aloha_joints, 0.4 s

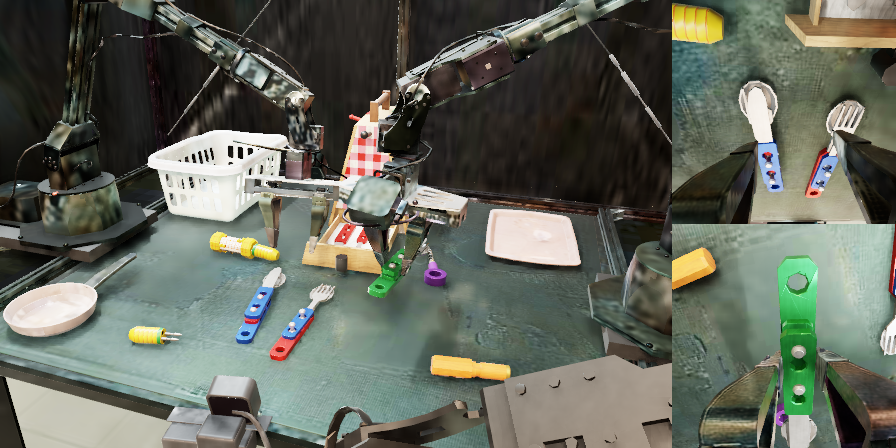R joints 19 6 21 0 59 -65, -111 -122 110, -3 5 -100, 13 99 5, 21. L joints 2 19 12 -12 60 -88, -23 56 70, -20 -4 -98, 14 -99 1, 50. Camera -727 -251 432, 87 29 -40, 32 -95 0
[0.043, 0.327, 0.206, -0.208, 1.048, -1.539, 0.79, 0.323, 0.100, 0.372, -0.001, 1.035, -1.127, 0.33]

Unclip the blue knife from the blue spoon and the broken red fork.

[0.046, 0.268, 0.348, -0.224, 0.967, -1.546, 0.80, 0.246, -0.140, 0.513, 0.052, 1.048, -1.122, 0.00]
